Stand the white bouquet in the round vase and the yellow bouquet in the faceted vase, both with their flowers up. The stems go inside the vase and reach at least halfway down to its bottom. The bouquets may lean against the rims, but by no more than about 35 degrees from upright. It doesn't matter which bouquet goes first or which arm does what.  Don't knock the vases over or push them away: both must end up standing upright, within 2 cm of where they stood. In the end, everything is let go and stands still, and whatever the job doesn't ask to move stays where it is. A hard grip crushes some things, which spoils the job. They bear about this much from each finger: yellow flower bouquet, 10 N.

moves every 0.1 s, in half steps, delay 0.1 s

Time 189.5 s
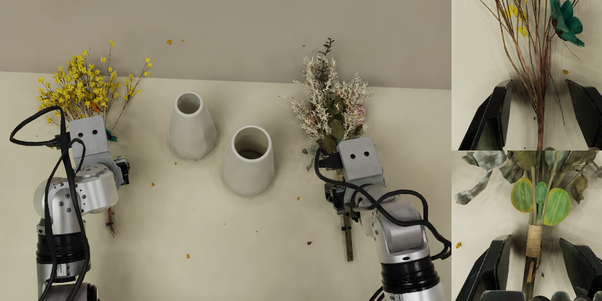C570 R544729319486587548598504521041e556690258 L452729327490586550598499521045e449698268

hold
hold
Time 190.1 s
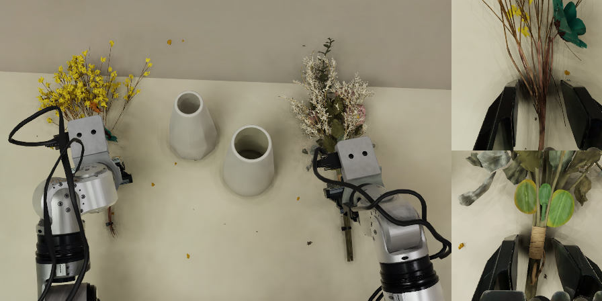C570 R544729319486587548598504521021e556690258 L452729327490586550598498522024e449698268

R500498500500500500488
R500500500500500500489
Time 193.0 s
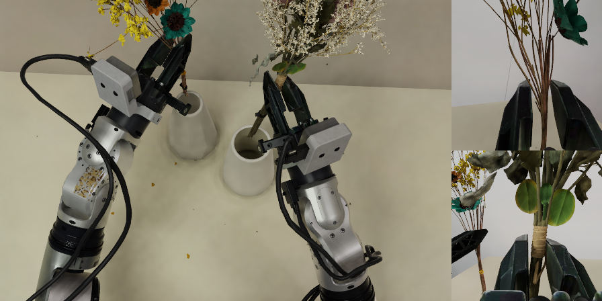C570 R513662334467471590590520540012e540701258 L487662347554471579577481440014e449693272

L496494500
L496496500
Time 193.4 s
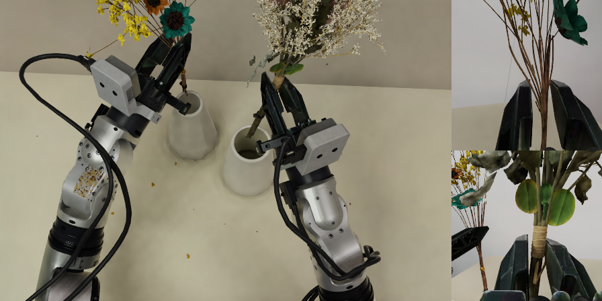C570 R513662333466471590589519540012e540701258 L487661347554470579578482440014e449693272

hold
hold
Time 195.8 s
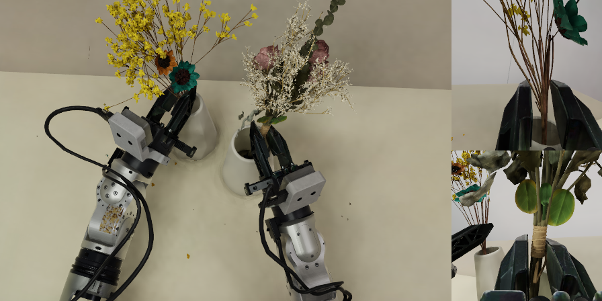C570 R511689329467471590590519540012e535709245 L488687343553469579578482440014e452704263

L504502498
hold
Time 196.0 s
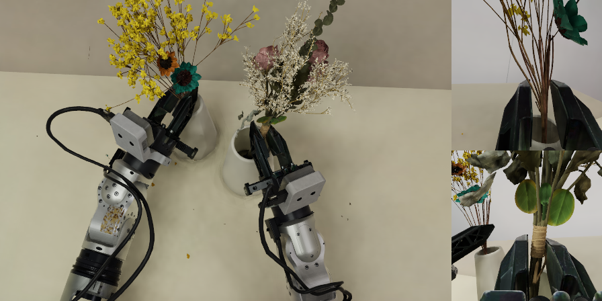C570 R510689329467471590590519540012e535709245 L488688343554470579578482440014e452704263

hold
hold
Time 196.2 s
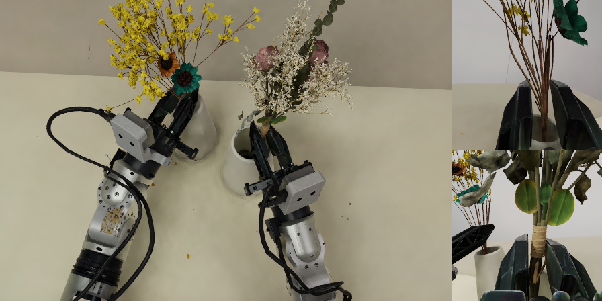C570 R510689329467471590590519540012e535709245 L488688342554470579578482440014e452704263

hold
R500500500500500500540 L500500502500500500540
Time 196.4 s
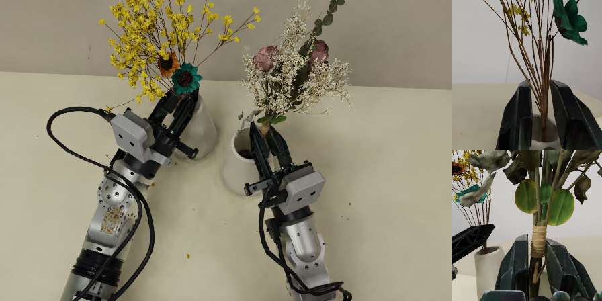C570 R510689329467471590590519540012e535709245 L488688342554470579578482440014e452704263

R500500500500500500540 L500500502500500500540
R500500500500500500540 L500500502500500500539
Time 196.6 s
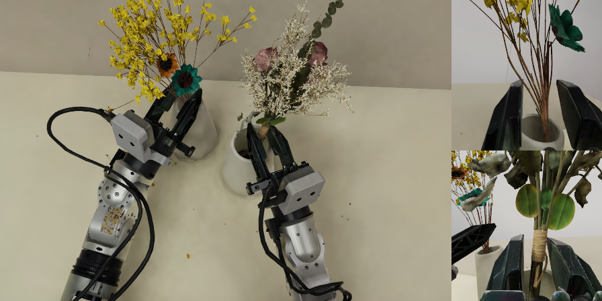C570 R510689329466471590590520540029e535709245 L488688342554470579578482440036e452704263

R502500500500500500528 L500498500502500500520
R502500500500500500514 L500498500502500500508
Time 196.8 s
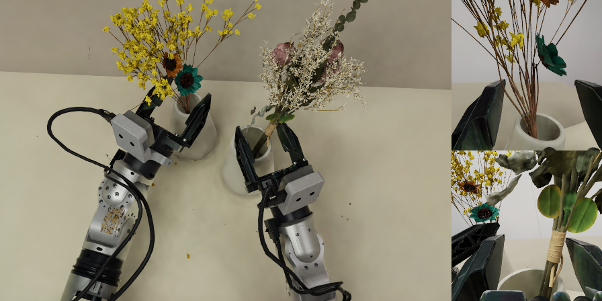C570 R510689329466471590590520540057e535709245 L488688343554470579578482440061e452704263

R502500500500500500505
hold
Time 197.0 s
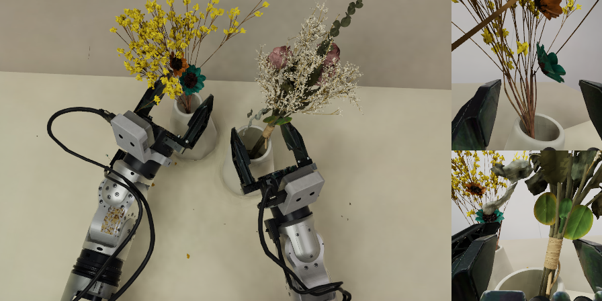C570 R510689329466471590590520540065e535709245 L488688342554470579578482440065e452704263

hold
hold
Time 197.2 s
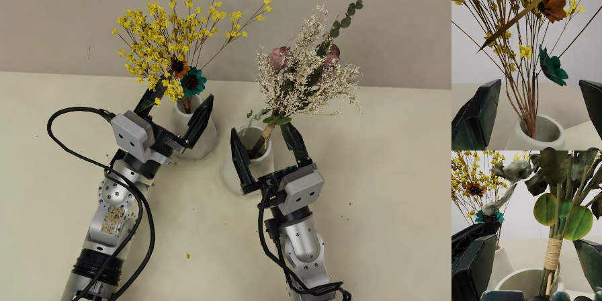C570 R510689329466471590590519540066e535709245 L488688343554470579578482440065e452704263

R507504486500500500517 L491514486500500500517
R513510471500500500517 L483528475500500500517
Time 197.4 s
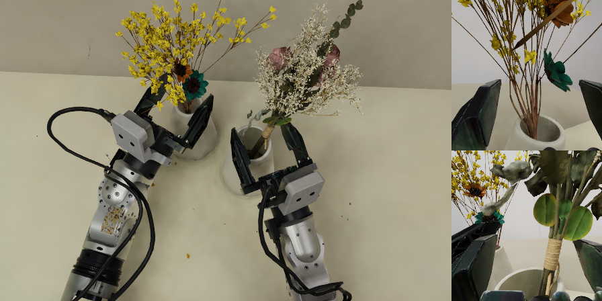C570 R510689329466471590590519540069e536709244 L488688342554470579578482440069e452704262

R521512447498500498511 L468542449498498502510
R527510431496500498500 L457546434
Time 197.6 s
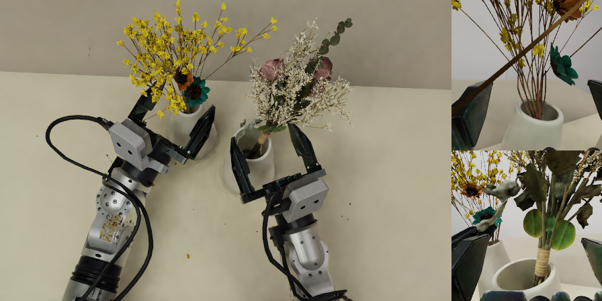C570 R512691326467473590590519539081e537710241 L487692340554471579578481440081e451706259

R530504418494498498500 L452536422496498504500
R532500416492498498500 L456524420
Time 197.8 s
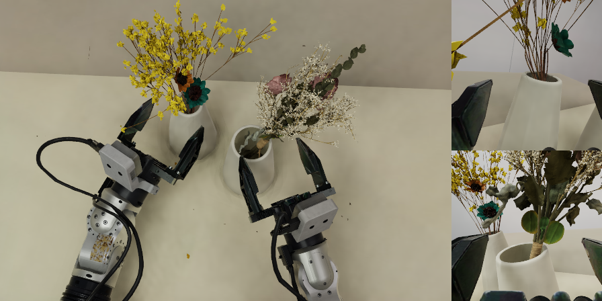C570 R515693319467475591590518538081e539711234 L482697333553473580579482441081e447709253

R529496431492498498500 L463510432498500502500
R527492445 L469506445498500500500
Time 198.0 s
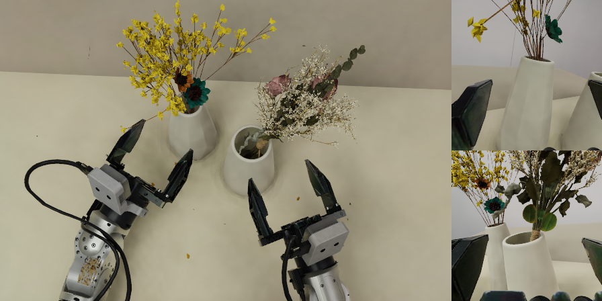C570 R518694312466478591590518539081e542710227 L479700327554474580579482442081e443710246

R520494467 L476498465
R515498477 L481502477
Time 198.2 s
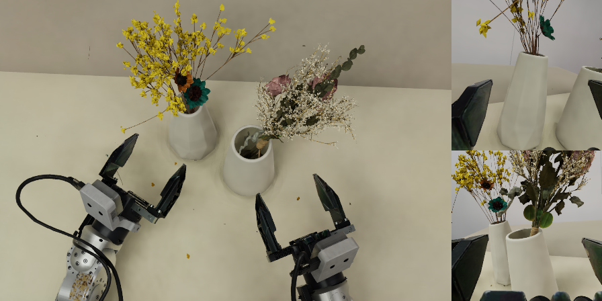C570 R520693308465479591590519539081e544709222 L477700322554475580579483441081e441711242

R510498490 L487502489
R506500496 L490504494
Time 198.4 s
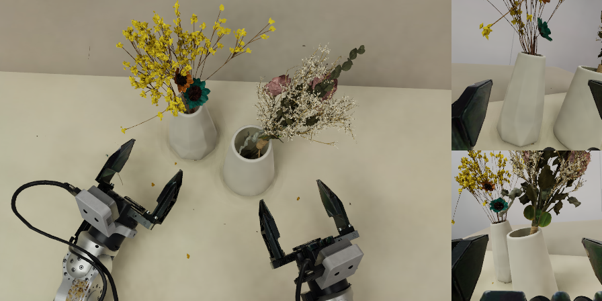C570 R521693306465479591590519539081e545709220 L476700320554474580579483441081e440711240

R504502500 L492504498
R504502500 L492506498
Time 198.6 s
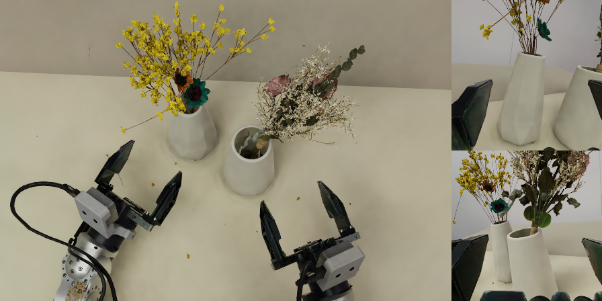C570 R521693306465478591590519539081e545709220 L476700320554474580579483441081e440711240

R504502500 L492506498
R504502500 L492506498
R504502500 L494504498
R502504500 L496502498
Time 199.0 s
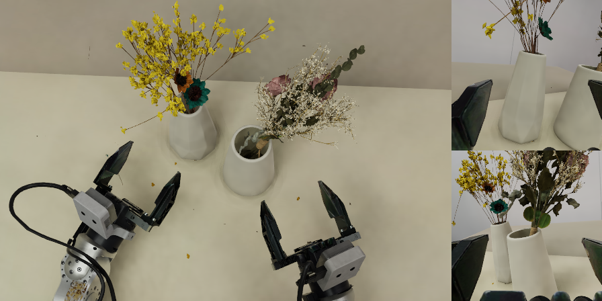C570 R521692306465478591590519539081e545709220 L475700320554475580579482441081e440711239

hold
hold
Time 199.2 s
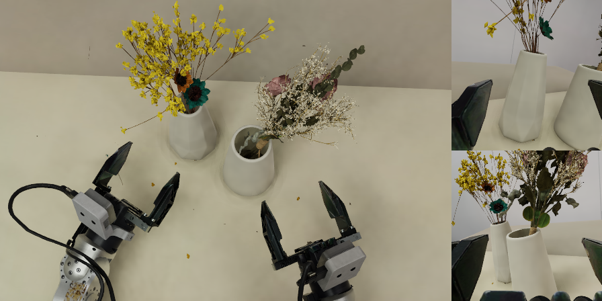C570 R521693306465478591590519539081e545709220 L475700320554475580579482441081e440710239

hold
hold
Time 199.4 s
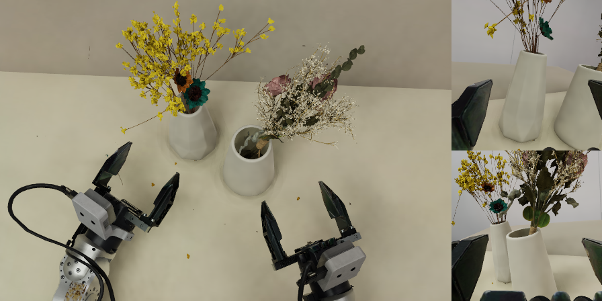C570 R521693306465479591590519539081e545709219 L475700320554475580579482442081e440710239

hold
hold
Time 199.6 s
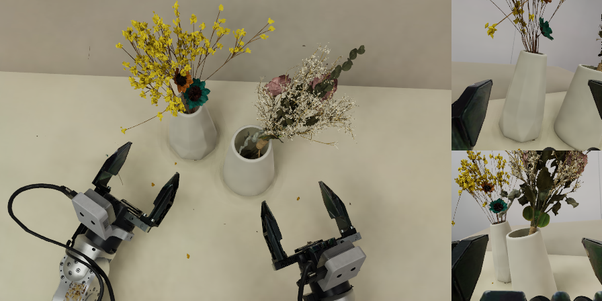C570 R521693306465479591590519539081e545709219 L475700320554475580579482442081e440710239

hold
hold
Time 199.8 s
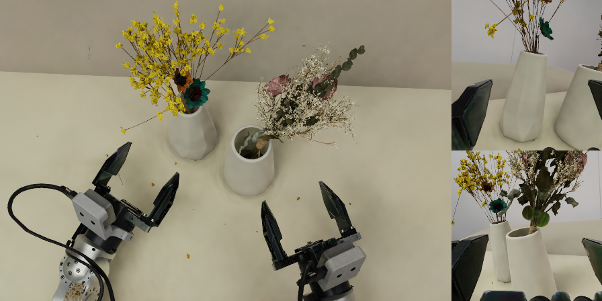C570 R522693306466479591590519538081e545709219 L475700320554475581579482442081e440710239

hold
hold
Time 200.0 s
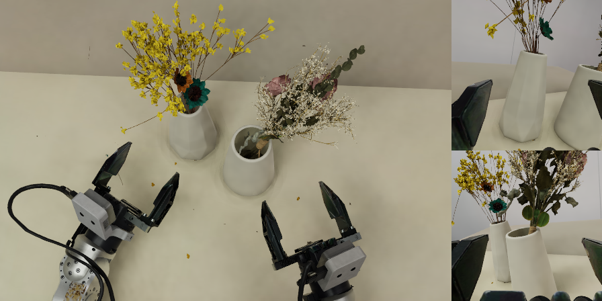C570 R522693306466479591590519538081e545709219 L475700320554475581579482442081e440710239

hold
hold
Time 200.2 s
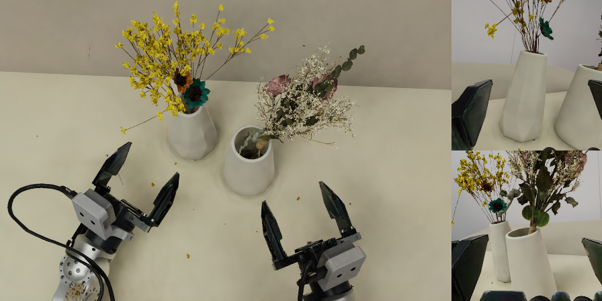C570 R522693306466479591590519538081e545709219 L475700320554475581579482442081e440710239

hold
hold
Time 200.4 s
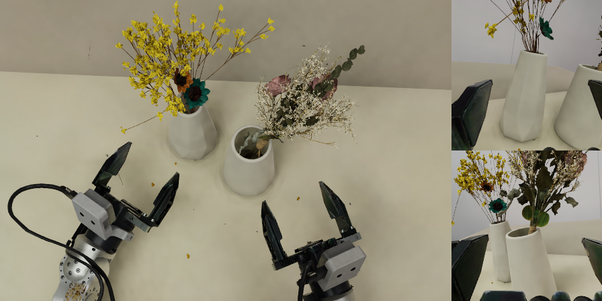C570 R522693306466479591590519538081e545709219 L475700320554475581579482442081e440710239

done
